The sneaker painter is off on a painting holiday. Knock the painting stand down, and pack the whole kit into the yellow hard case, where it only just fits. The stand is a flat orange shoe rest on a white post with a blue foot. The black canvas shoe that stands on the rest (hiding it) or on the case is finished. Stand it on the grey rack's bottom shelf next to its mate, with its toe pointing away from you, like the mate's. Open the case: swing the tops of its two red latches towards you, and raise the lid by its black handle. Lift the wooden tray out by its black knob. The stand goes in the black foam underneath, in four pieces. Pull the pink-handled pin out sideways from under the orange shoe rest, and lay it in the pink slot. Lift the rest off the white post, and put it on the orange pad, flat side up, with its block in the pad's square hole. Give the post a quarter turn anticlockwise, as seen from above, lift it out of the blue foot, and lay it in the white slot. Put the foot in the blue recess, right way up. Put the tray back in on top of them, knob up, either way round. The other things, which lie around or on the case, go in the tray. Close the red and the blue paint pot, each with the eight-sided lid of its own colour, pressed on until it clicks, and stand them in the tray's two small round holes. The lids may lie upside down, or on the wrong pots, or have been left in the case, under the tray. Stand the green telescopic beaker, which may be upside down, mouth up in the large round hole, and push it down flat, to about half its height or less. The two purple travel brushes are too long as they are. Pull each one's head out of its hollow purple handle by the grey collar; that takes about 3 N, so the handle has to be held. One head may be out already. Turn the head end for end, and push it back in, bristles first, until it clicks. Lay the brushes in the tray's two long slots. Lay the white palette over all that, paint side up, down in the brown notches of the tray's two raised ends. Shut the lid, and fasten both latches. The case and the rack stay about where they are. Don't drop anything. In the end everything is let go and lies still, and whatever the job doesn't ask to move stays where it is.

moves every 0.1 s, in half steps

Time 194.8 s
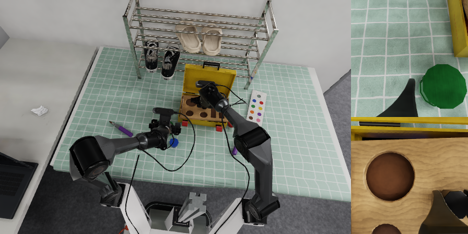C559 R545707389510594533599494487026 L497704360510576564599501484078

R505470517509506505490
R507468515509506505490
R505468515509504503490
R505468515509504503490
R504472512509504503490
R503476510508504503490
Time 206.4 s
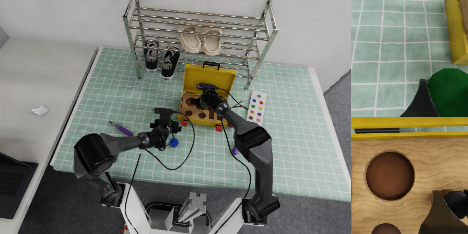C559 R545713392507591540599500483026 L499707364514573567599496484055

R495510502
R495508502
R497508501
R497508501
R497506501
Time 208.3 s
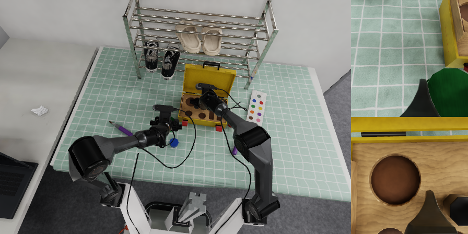C559 R543714393505590543599501484039 L500699364515574566599494484055

R507476487498502499500 L520436509472488477490
R505452487500502500500 L522456510467486473490
R509426482504500512500 L526472509465486473490
R513408477509498522500 L531478509466486471490
R510430478506498519500 L525490507475492480490
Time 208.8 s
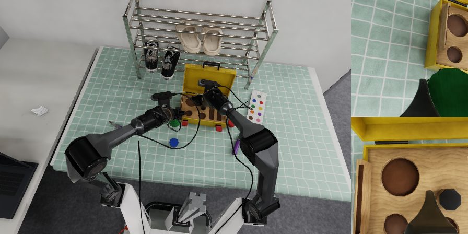C559 R544703391500588547599508486039 L503690367523582552596474499055

R516440480508498526500 L525492507473492480490
R516442478509498533500 L526490509470490477490
R520434475512496543536 L534484512466488471490
R518424479515496546536 L539482510465486468490
R516422478517494547522 L539482510465486468490
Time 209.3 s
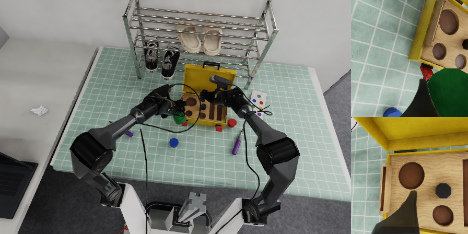C559 R547691388477581553594533490073 L508687369533586538590459514055

R514422478516494544500 L539482510465488468490
R513422475516494544500 L539482510463488466490
R513422475515494546500 L539480510463488466490
R513422475515494546500 L539478510463488466490
R513422475515492546500 L539476510465488466490
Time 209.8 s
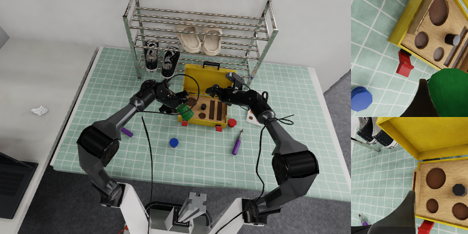C559 R549677385455566560581558498075 L513683371547585524578447533055

R512422472515492546500 L539476510465488466490
R509420469515490546500 L541476510463488466490
R507418469517488547500 L540474512463486466490
R505416468517488547500 L540474512463486466490
R503426469515488541500 L538472512463486466490
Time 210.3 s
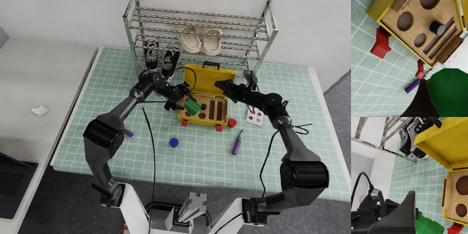C559 R553661382436540566559580508075 L519679374564576511560442555055

R502436471512490536500 L538472512463486466490
R497458478508492524500 L539470510462486463490
R495474483505492515500 L541470510462486463490
R495484485504494508500 L540470512462488463490
R494488487502494505500 L538468514464488464490
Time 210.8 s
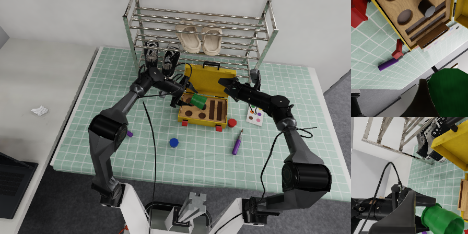C559 R554655380431530566550586513075 L526675377578562503540446574055

R494490487502496505500 L538466514464488464490
R494490487502496507500 L538466514464486464490
R495490490501496504500 L538466514464486464490
R498494493 L535466515465486462490
R499496496 L537464515465486462490
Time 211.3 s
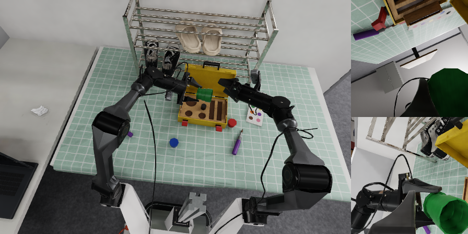C559 R553654379429528564548587514075 L531671379589547500522457587055

L535466515466488464490
L526476511473490473490
L522482510476492477490
L519484511478492479490
L519486513478492479490
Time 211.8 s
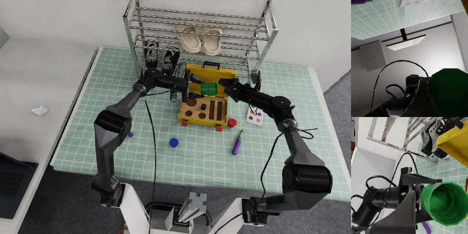C559 R553654379429528564547587514075 L536666381595530501509470595055

L519488513480492480490
L519490513480492480490
L519488511480492480490
L516490508483492483490
L513494505487496489490
